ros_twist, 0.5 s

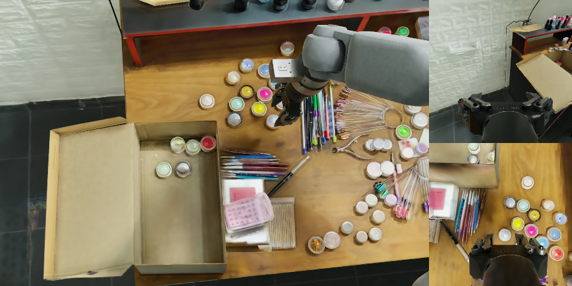R 518 -160 62, 2 24 -97, 100 -9 0, 48. L 296 595 266, 72 -37 -59, -46 -89 -1, 102. Camera 94 63 1201, 32 -6 -95, -18 -98 0

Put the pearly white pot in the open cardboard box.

right_twist: {linear: {x: 0.002, y: -0.005, z: -0.025}, angular: {x: 0.00, y: 0.00, z: -0.02}}
right_gripper: {position: 0.048}
left_twist: {linear: {x: 0.000, y: 0.000, z: 0.000}, angular: {x: 0.00, y: 0.00, z: 0.00}}
left_gripper: {position: 0.102}
